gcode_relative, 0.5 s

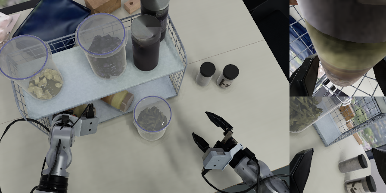R 254 -195 114, 91 35 -22, 38 -47 80, 75. L 434 143 59, 69 0 -72, -65 45 -62, 62. Camera 128 7 846, 32 -11 -94, -32 -95 0

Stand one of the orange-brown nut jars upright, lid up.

T1 G91 G1 X0.0 Y0.0 Z0.0 A0.0 B0.0 C0.0 S75.9
T2 G91 G1 X0.2 Y-0.2 Z-0.5 A0.0 B0.0 C0.0 S47.6
